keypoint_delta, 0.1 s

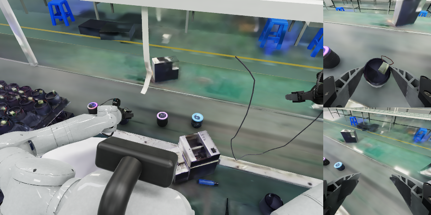R 537 489 593, -17 64 75, 97 0 23, 78. L -208 716 726, 3 64 77, 100 0 -4, 62. Camera 774, 0 68 73, 100 0 0

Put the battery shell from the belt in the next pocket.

R500500500496500499504500501 L500493499459500503540500499
